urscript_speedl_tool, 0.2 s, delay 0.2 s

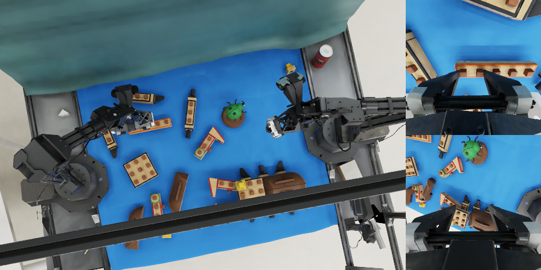R 227 1125 263, -34 94 0, 86 31 40, 66. L -251 1351 313, 0 100 0, 98 0 21, 45. Camera 1399, 0 98 21, 100 0 0

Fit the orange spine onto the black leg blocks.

speedl(in_tool([-0.003, -0.001, 0.001, 0.00, -0.01, -0.02]), a=5) # right
rq_move(4) # right
speedl(in_tool([0.079, 0.237, -0.076, -0.23, 0.21, 0.50]), a=5) # left
rq_move(255) # left
